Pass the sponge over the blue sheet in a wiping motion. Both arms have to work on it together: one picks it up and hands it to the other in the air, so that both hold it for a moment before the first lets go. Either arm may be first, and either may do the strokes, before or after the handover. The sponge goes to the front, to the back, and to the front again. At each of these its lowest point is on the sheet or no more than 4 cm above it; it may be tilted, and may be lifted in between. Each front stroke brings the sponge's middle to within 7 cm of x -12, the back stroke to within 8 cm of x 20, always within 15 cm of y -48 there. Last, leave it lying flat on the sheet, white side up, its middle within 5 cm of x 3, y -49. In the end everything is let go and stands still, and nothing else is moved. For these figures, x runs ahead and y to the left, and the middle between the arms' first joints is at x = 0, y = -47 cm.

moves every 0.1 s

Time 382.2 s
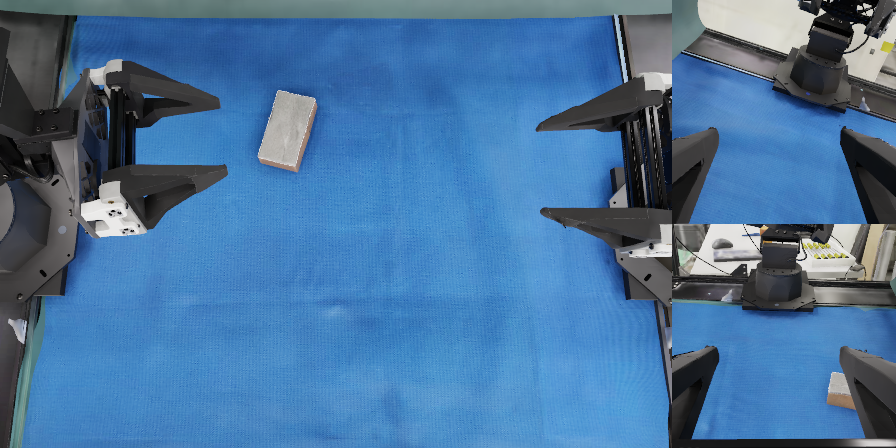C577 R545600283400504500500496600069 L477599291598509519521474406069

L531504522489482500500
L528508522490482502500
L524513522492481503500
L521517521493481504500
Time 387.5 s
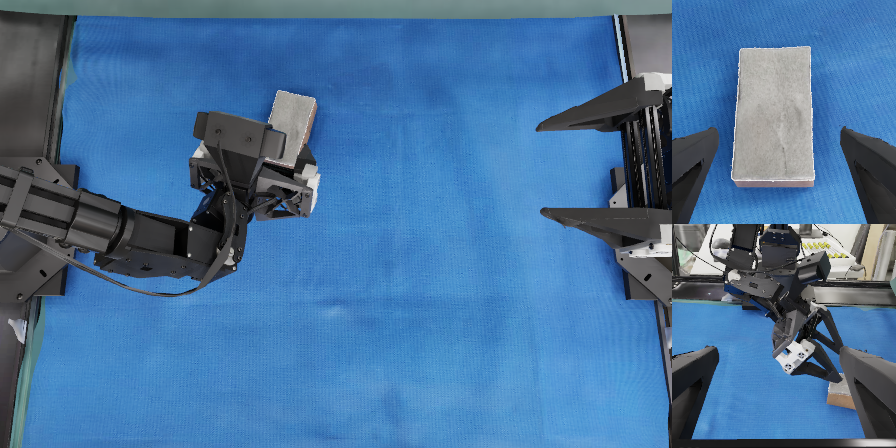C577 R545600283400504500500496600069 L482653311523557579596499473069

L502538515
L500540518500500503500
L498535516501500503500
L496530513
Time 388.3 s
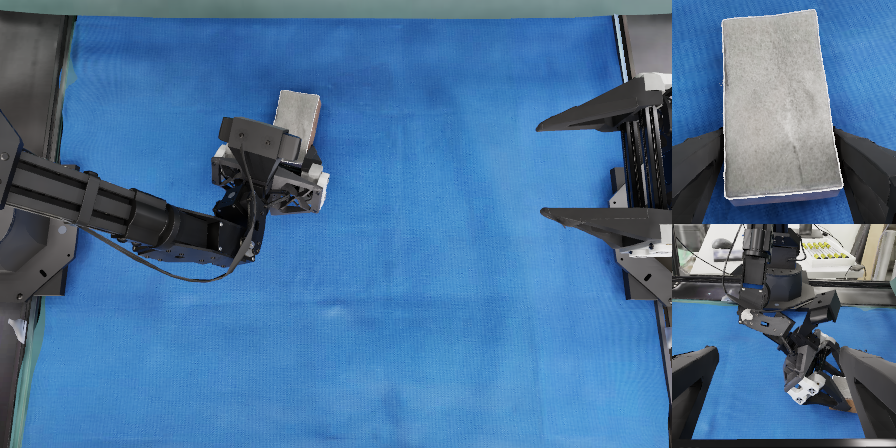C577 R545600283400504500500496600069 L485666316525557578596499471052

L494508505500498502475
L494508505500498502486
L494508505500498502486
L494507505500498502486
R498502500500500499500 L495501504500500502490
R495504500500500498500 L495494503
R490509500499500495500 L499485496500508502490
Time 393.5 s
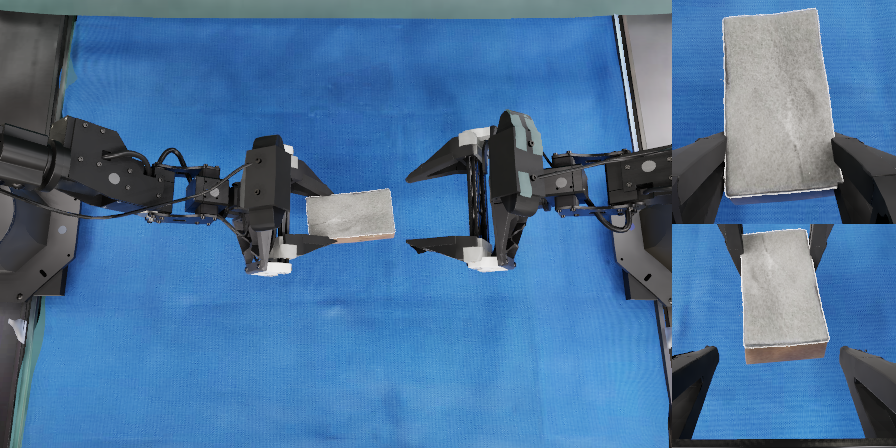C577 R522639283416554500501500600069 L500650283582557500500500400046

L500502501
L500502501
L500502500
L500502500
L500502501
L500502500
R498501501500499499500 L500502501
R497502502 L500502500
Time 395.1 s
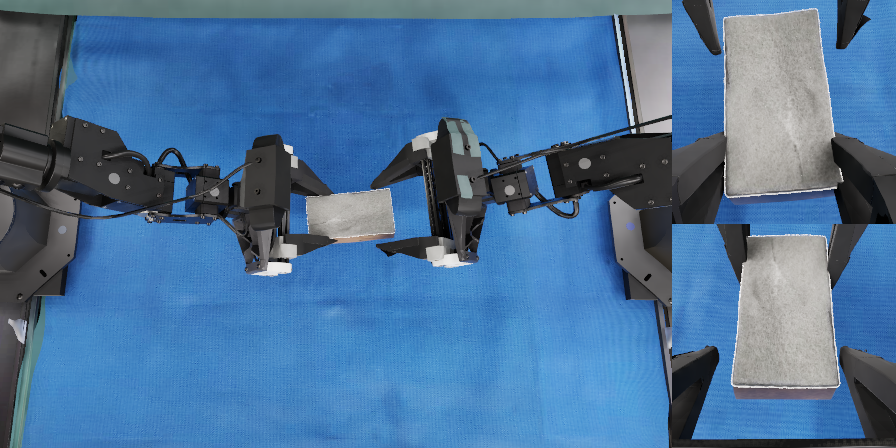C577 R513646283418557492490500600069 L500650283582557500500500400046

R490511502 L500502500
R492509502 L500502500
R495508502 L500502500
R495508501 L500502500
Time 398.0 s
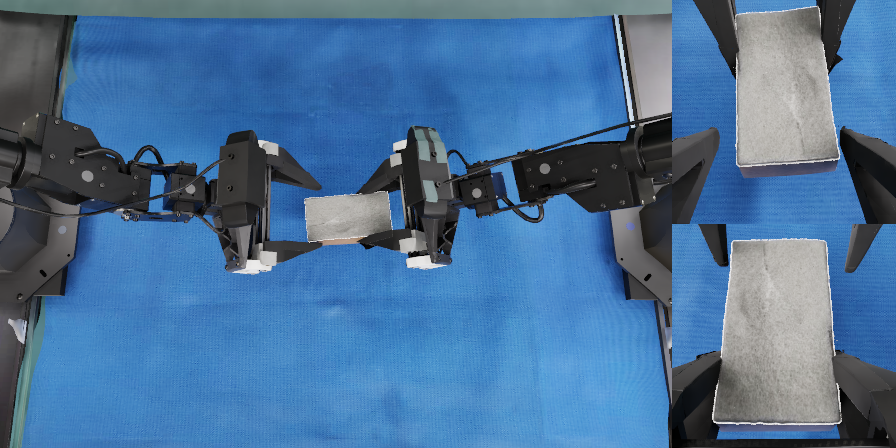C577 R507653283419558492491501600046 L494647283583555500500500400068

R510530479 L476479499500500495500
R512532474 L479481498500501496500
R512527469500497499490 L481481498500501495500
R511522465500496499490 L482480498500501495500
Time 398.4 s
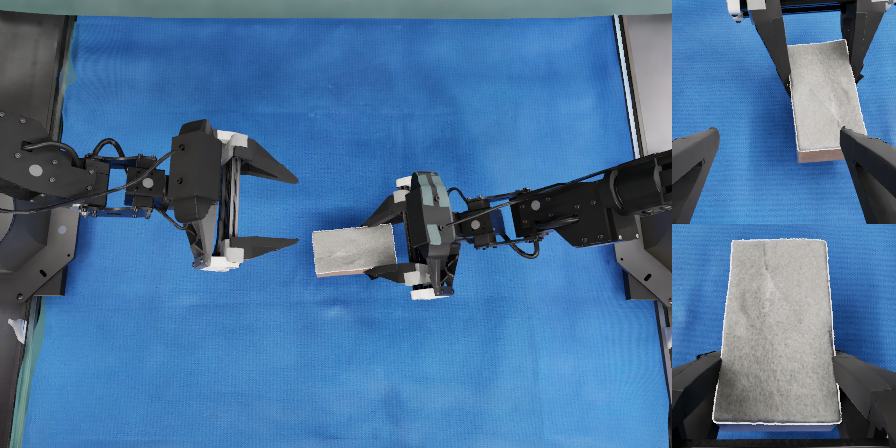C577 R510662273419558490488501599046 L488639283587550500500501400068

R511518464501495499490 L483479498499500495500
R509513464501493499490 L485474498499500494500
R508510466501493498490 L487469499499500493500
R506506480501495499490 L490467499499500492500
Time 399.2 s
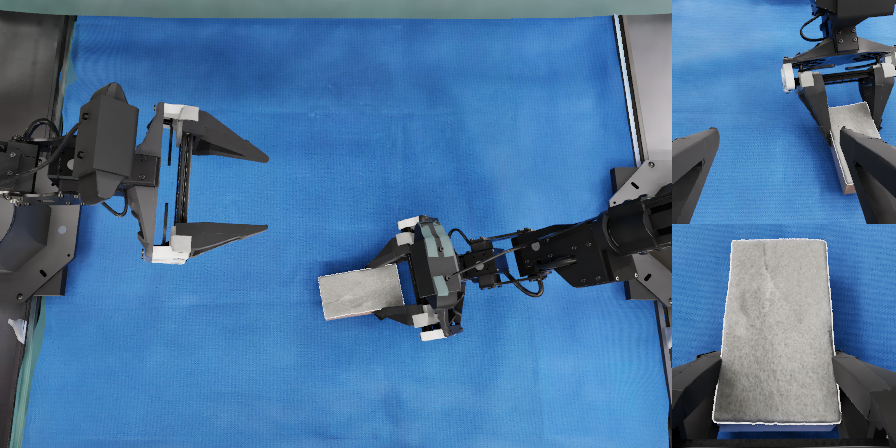C577 R512666264420558486484501599046 L483620283593535500500500400068

R502501548501512500490 L501494499
R503499547501512500490 L501496499
R504499546501511500490 L502496499
R504498546501511500490 L501496499
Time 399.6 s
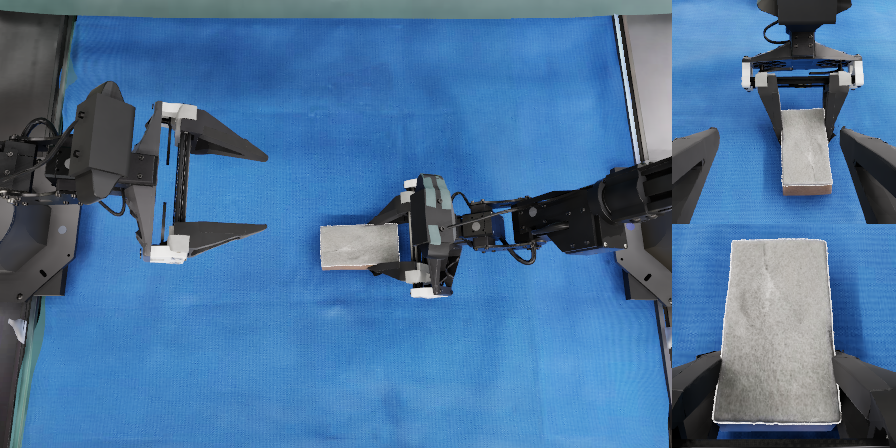C577 R512667279419559498498501600046 L483620283594535500500500400068

R504497546501511500490 L501497499
R504497546501511500490 L501497499
R504497546501511500490 L501497499
R503498545501511500490 L501497499
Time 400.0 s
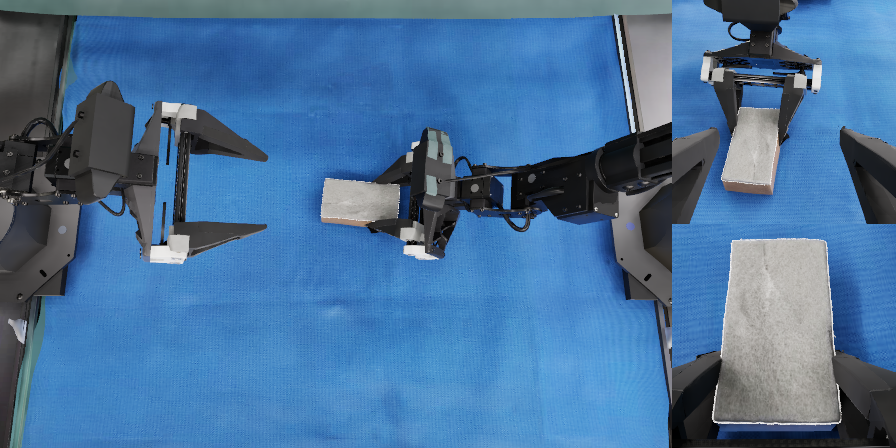C577 R512667294420559508511501599046 L482620283594535500500500400068

R502497546501511500490 L501497499
R501497547501511500490 L501498499
R500498547501511500490 L501498500
R500499546501510500490
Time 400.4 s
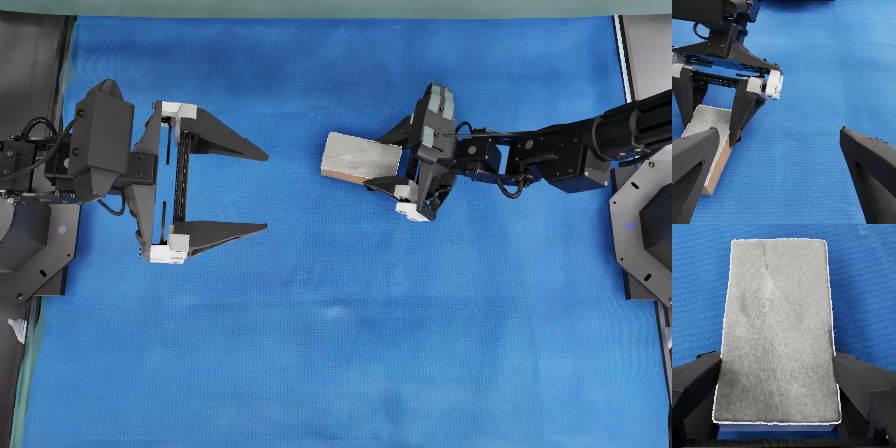C577 R512666309421559519524501597046 L483619283594535500500500400068

R500500546500510500490
R501499546500511500490
R501500542500510499490
R501500538501509499490
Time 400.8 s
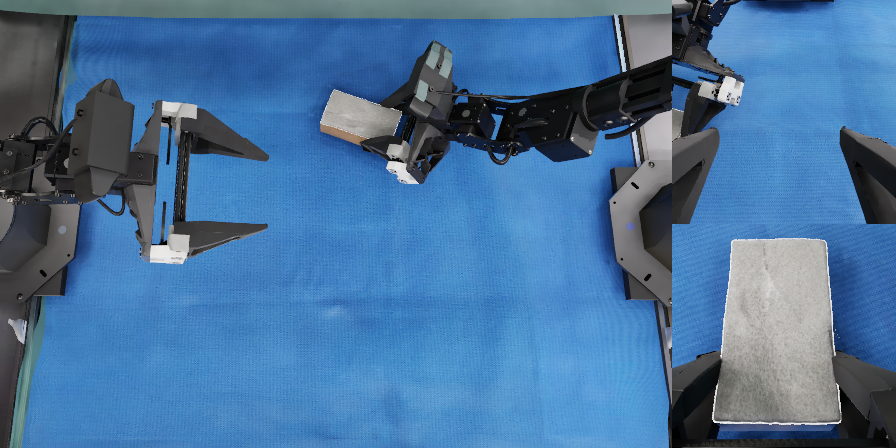C577 R512666323424559528536501593046 L483619283594534500500500400068

R501500523501505500490
R501499509
R501500488500497500490
R500499473501493500490
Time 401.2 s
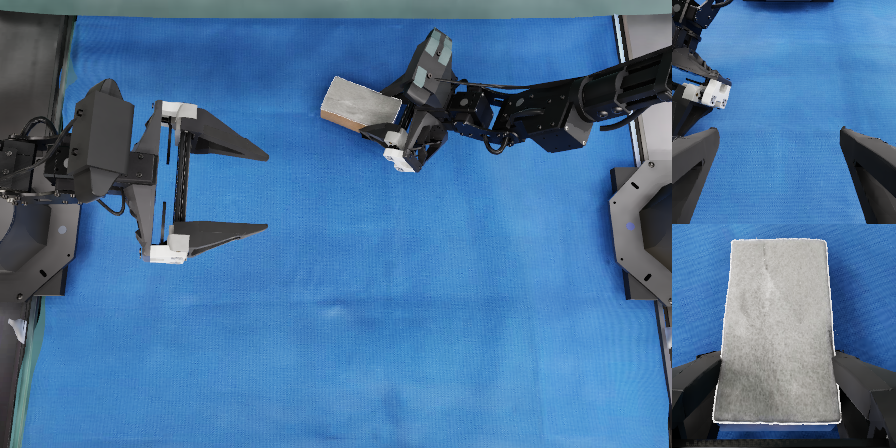C577 R512667325425559530538501593046 L483619283594534500500500400068

R501499461501490499490
R502499455501488499490
R503497456500488500490
R503497456500489500490
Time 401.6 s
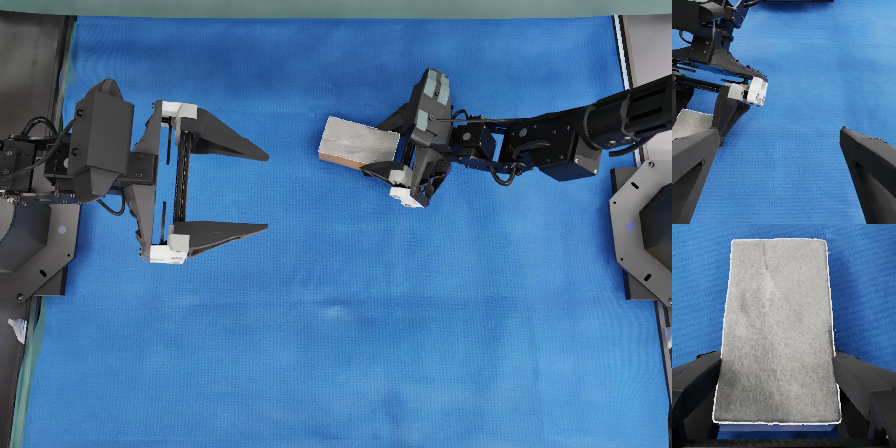C577 R512667311422559520526501597046 L483619283594534500500500400068

R503497455500489500490
R503496456501488500490
R504497456501488500490
R504497457501489501490
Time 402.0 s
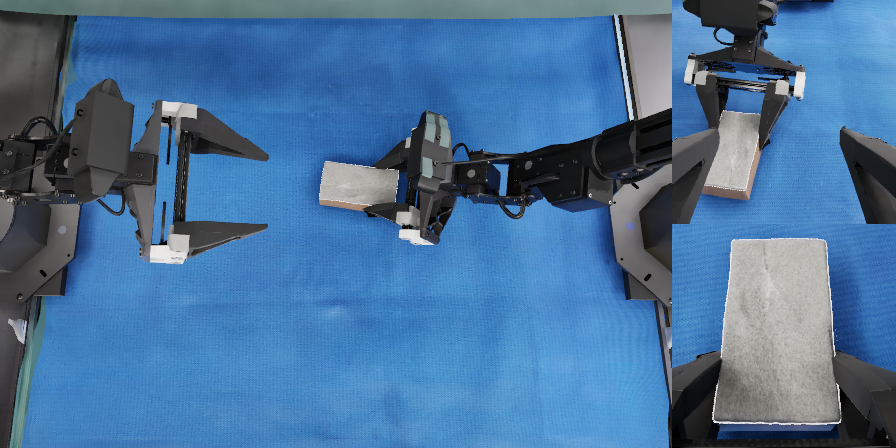C577 R512667296420559510512501599046 L483619283594534500500500400068

R504497457500489501490
R504497457500489500490
R504498457500489500490
R504498458500489500490
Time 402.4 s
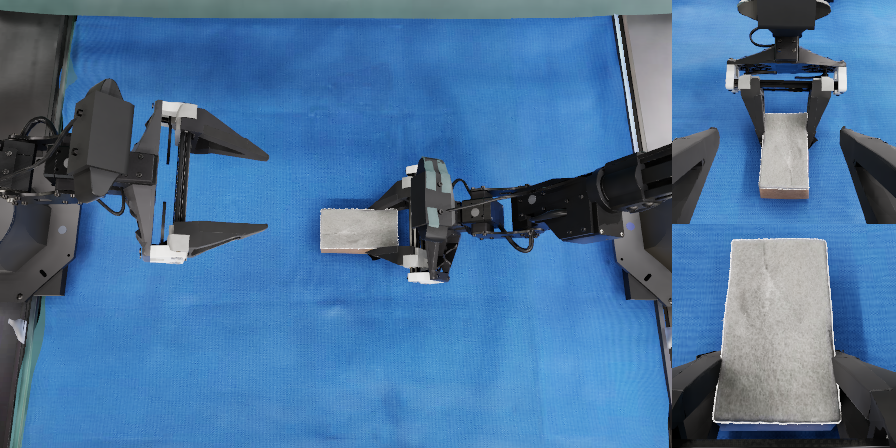C577 R511667280419559499499501600046 L483619283594534500500500400068

R504498458500489500490
R504498458500489500490
R503498458501489500490
R501498462501490500490
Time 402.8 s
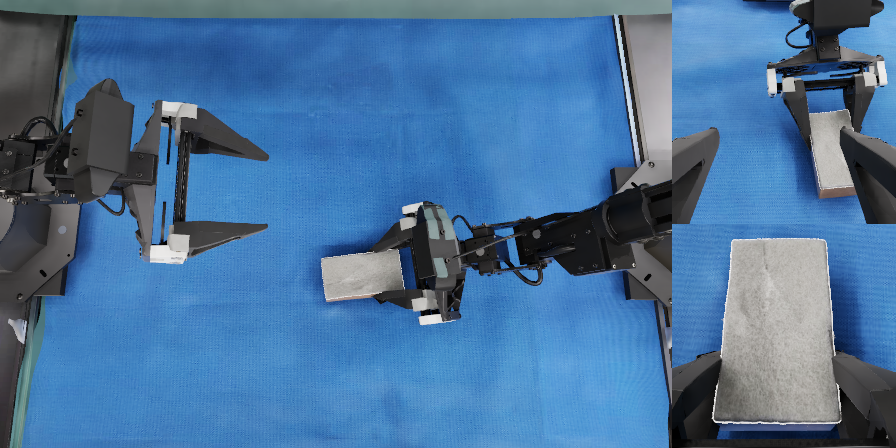C577 R512667266420559488486501599046 L483619283594534500500500400068

R500498467500491500490
R500498485500495500490
R500500498
R500500520501505500490
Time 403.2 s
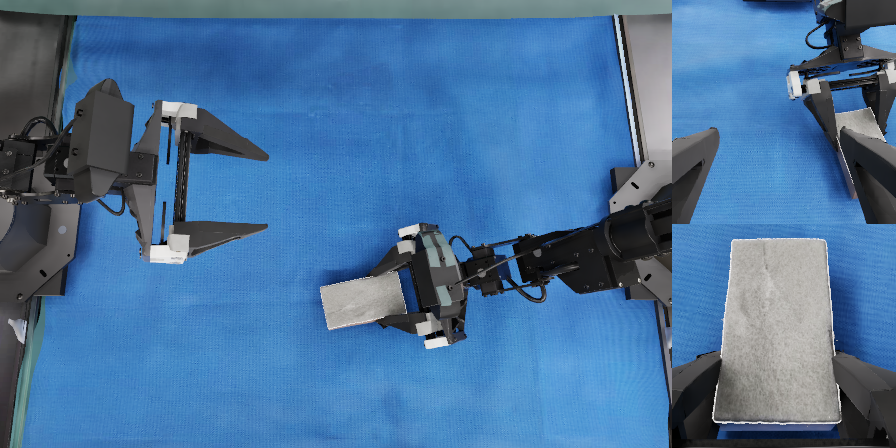C577 R512666260421559483480501598046 L483619283594534500500500400068

R500500535501509500490
R501500544501511500490
R503501547500511500490
R504500546500511500490
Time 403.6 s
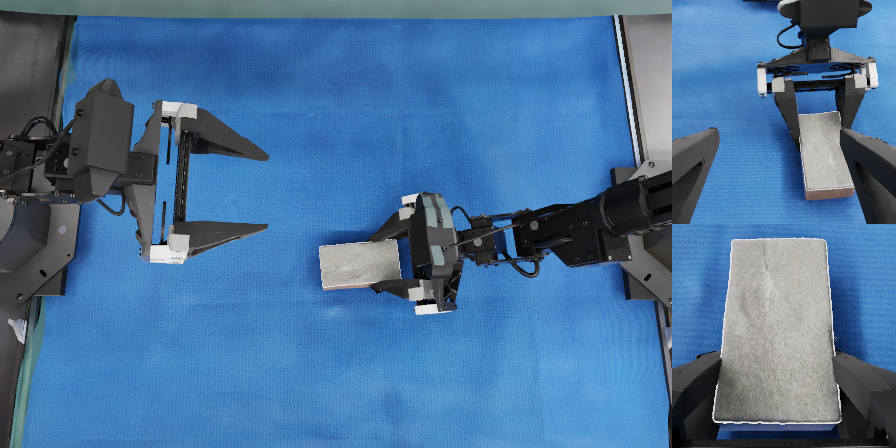C577 R512667273419558493492501600046 L483619283594534500500500400068

R505500546501511500490
R506501543501511499490
R506501541501511500490
R506501531500508500490
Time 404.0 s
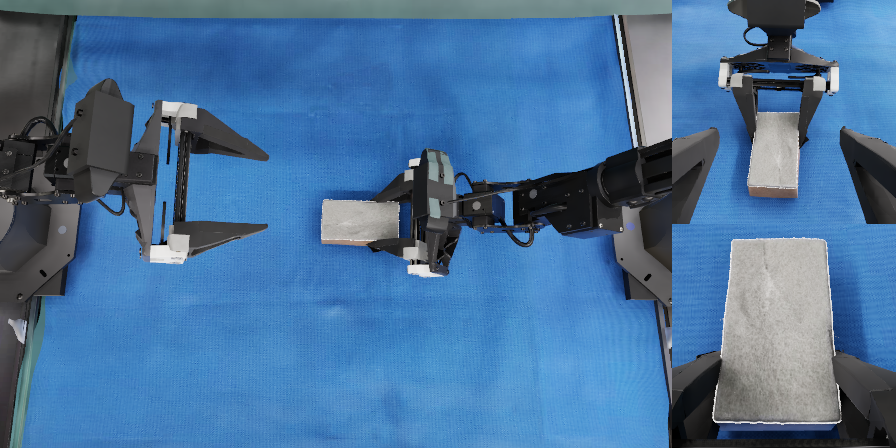C577 R512667286419558503505501600046 L483619283594534500500500400068

R506502522500505499490
R506503513
R505503507
R505503504501501499523
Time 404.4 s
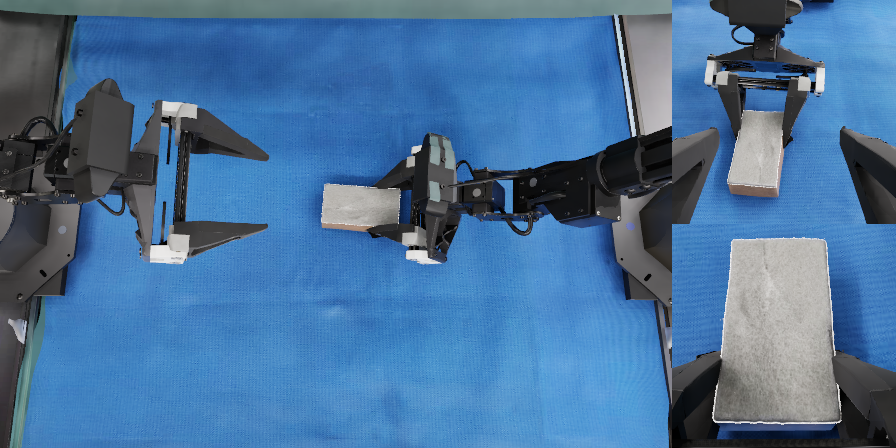C577 R512667290419558506508501600049 L483619283594534500500500400068

R505502503501501499523
R504502502501500499517
R505503502
R505502502
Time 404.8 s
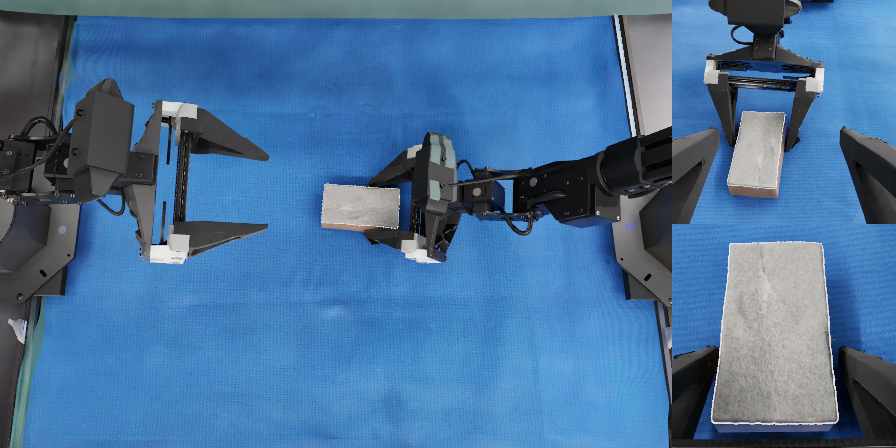C577 R512667291419558506508501600068 L483619283594534500500500400068

R505502502
R505502502
R508497501
R512492501
R516477501500500500500
R519467501
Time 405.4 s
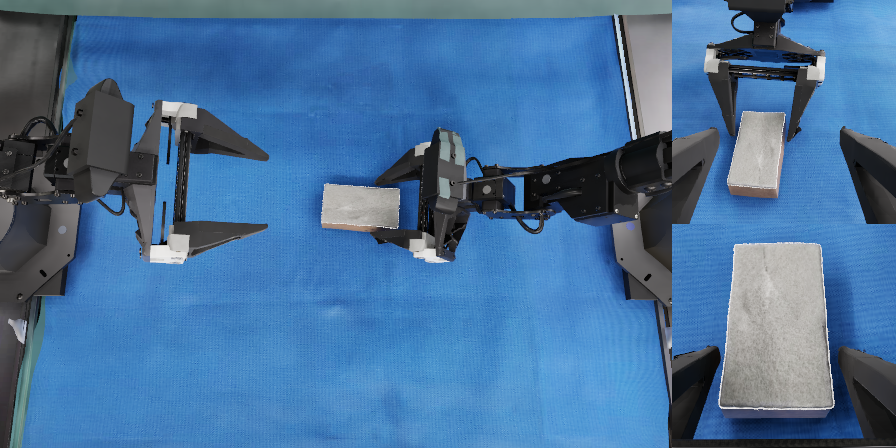C577 R515662290419558506508501600068 L483619283594534500500500400068

R519468501501500501500
R516471501
R514476501501500501500
R512479501
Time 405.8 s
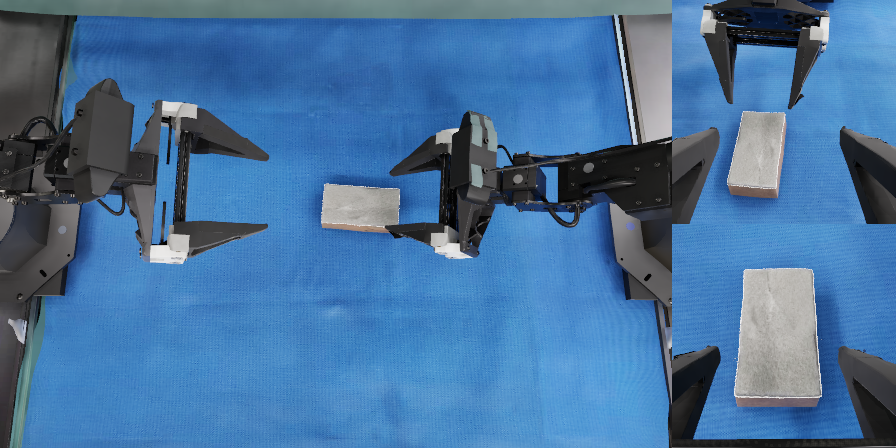C577 R519652290417556506508501600068 L483619283594534500500500400068

R511484501
R510487501501500500500
R509490501
R507495501
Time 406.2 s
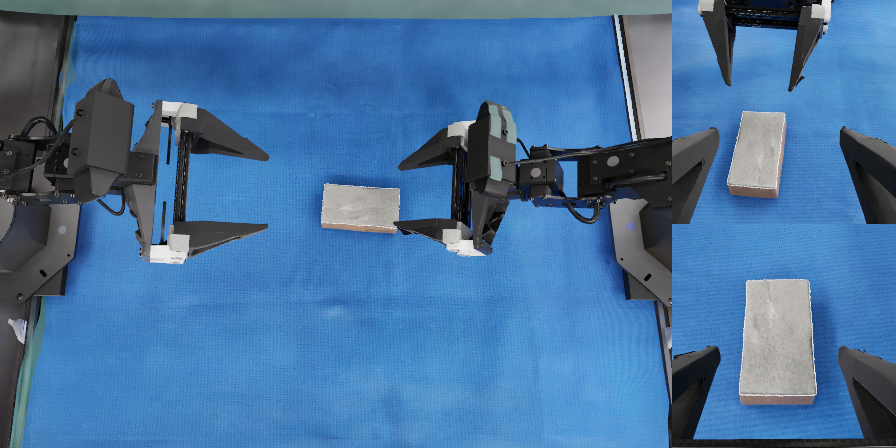C577 R520647290417555507509501600068 L483619283594534500500500400068

R506497501
R506496501501500500500
R506494501
R506493501
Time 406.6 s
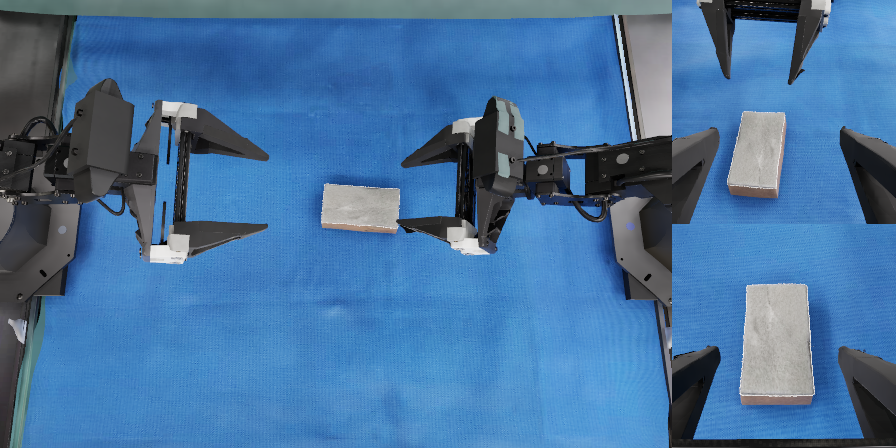C577 R521644290416554507509501600068 L483619283594534500500500400068

R506495501
R505498500
R504501500
R504501500
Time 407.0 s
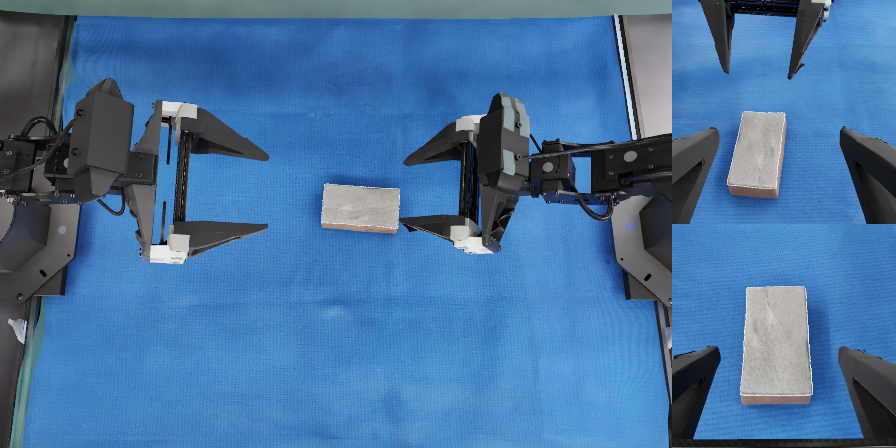C577 R522643290416554507509501600068 L483619283594534500500500400068

R504501500
R503502500
R503502500
R503502500
R503502500
R503502500
R503502500
R503502499
R502501500
hold
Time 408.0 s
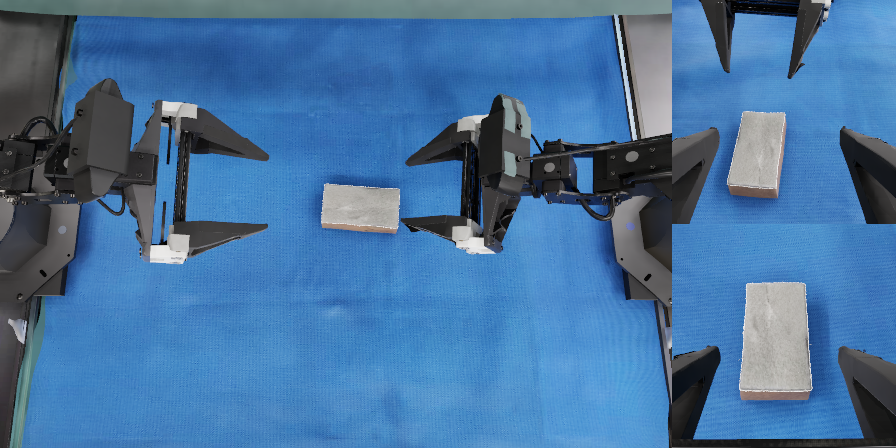C577 R522643290417555507509500600068 L483619283594534500500500400068

hold
hold
hold
hold
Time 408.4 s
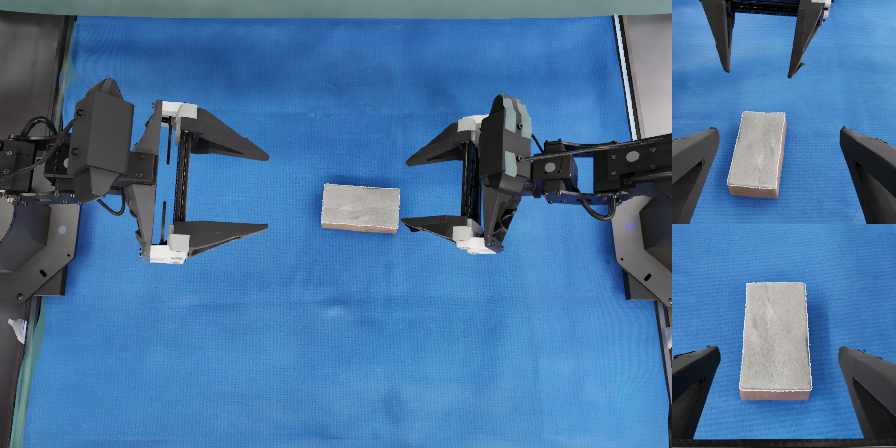C577 R522643290417555507509500600068 L483619283594534500500500400068

hold
hold
hold
hold
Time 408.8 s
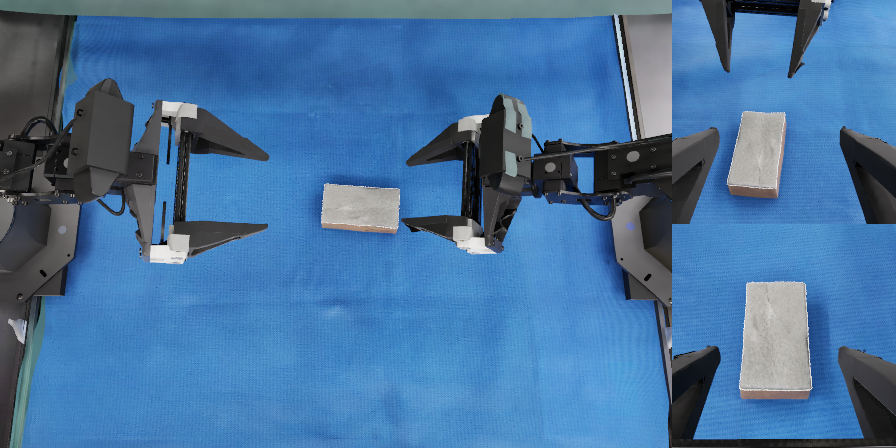C577 R522643290417555507509500600068 L483619283594534500500500400068

hold
hold
hold
hold
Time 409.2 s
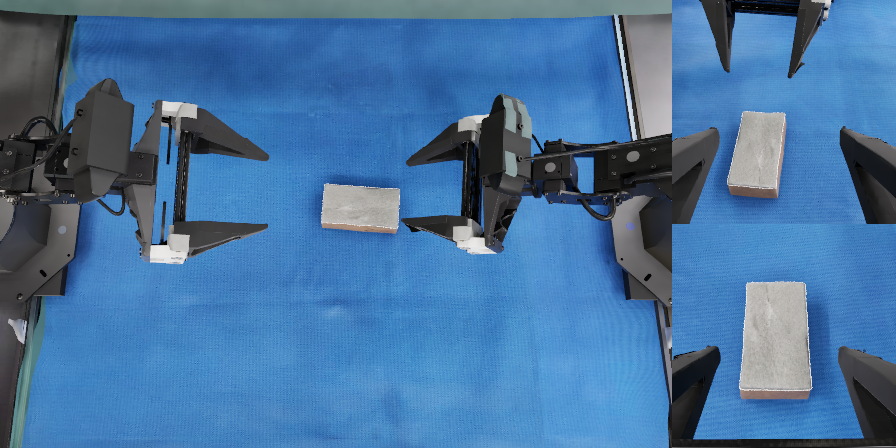C577 R522643290417555507509500600068 L483619283594534500500500400068

done
